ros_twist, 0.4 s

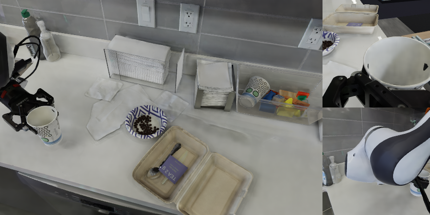R 363 117 132, -25 -91 -34, -96 27 0, 81. Camera 26 -351 735, 63 19 -76, 28 -96 0

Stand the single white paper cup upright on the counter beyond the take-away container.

twist: {linear: {x: 0.001, y: -0.020, z: 0.012}, angular: {x: 0.00, y: 0.00, z: 0.00}}
gripper: {position: 0.081}
